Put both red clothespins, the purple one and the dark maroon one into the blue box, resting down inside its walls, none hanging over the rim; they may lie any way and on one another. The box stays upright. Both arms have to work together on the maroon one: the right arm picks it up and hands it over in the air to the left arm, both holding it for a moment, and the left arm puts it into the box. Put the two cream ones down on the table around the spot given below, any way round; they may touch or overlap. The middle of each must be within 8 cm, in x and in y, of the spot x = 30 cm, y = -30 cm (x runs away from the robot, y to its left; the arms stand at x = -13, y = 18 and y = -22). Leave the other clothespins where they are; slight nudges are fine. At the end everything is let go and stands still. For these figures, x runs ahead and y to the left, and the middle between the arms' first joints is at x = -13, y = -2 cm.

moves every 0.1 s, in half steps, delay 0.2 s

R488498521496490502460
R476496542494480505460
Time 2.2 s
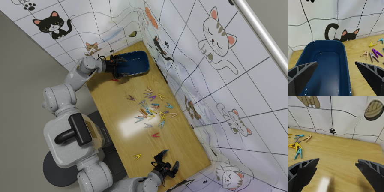C577 R538794227560558554566501425079e427780180 L471792364581557516519501402079e364780302

R457500575489464507468
R446506596487452507487
R436508611489446507495
R434510615489444507500
R434512617492442505500
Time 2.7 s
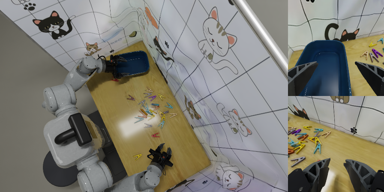C577 R526795247536566566587501451033e438778173 L471792364581557516519501402079e364780302

R436512615494442503500
R436514613494440501500
R438514613496438500500
R440514611498438500500
R444516608498438498500
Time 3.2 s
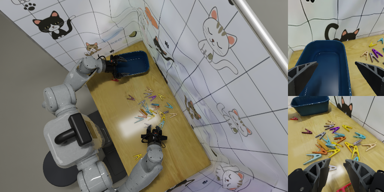C577 R507799276495571570600504503032e463775175 L471792364581557516519501402079e364780302

R449516602500438496500
R449518600502440496500
R452522592501440494500
R453524584501440492500e575468605
R466522567499448494500e568458590
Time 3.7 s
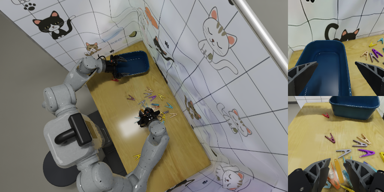C577 R492805301459571557583502556032e484774195 L471792364581557516519501402079e364780302

R478522550497454492500
R487514533499466494500
R490510519498478498500
R499506508498490498500e523476516
R502502504e518480502
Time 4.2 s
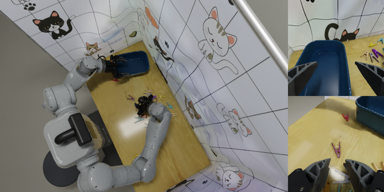C577 R485810312444573538557500582032e495768213 L471792364581557516519501402079e364780302

R506502497
R502502498
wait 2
R495512506498498500500
R487524511498496498500
R476536518498494498500
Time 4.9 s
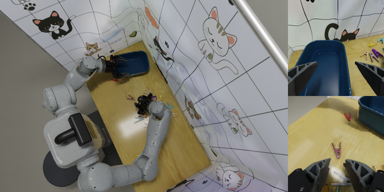C577 R485811313444574537555500584032e497765216 L471792364581557516519501402079e364780302

R472542522498494498500e504492522
R472540518e507490517
R481534510
R485524509
R488518505
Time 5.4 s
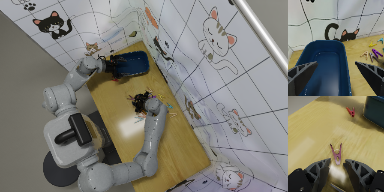C577 R479820317444576534552500585032e497765219 L471792364581557516519501402079e364780302

R494510503
R496504502e506494501
Re508492499
hold
hold
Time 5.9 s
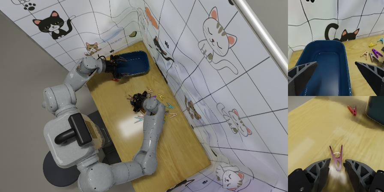C577 R477823318444575534552500585032e496765220 L471792364581557516519501402079e364780302

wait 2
R502498500500500500495
R502498500500500500495
R500500500500500500490
R500500500500500500490
R500500500500500500490
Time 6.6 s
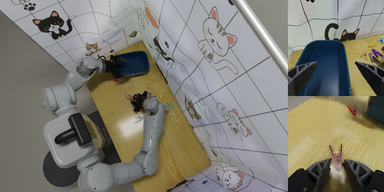C577 R477822318444575534552500585024e497765220 L471792364581557516519501402079e364780302

R500500500500500500490
R500500500500500500492
R500500500500500500493
R500500500500500500495
R500500500500500500495
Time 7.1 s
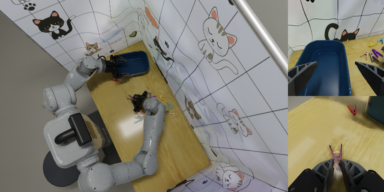C577 R477822318444575534552500585014e497765220 L471792364581557516519501402079e364780302

R500500500500500500505
hold
hold
hold
R500484500502500502500 L499496492506508499468
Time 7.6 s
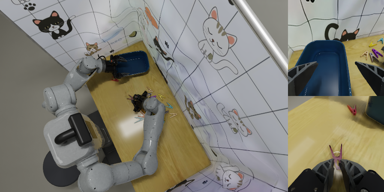C577 R477822318444575534552500585014e497765220 L471792364581557516519501402079e363780302

R498468500 L500492482510516497468
R497442506509496507500 L493496463518526496481
R495424510515494511500 L488498449525536492500
R502430518525494516500 L478506434525542494500
R504440526536492521500e505494494 L474510427523544494500
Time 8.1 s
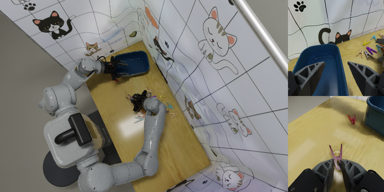C577 R476812319439570537550498587014e498764219 L471790357586551508501514401047e358776301

R510460523539496515500e501500486 L471510423519546492500
R518476520536498505500 L468512425517546489500
R513482515532500501500 L473512437511540491500
R511486513528500498500 L481510446507534493500
R503494510520500498500 L497508464505524494500
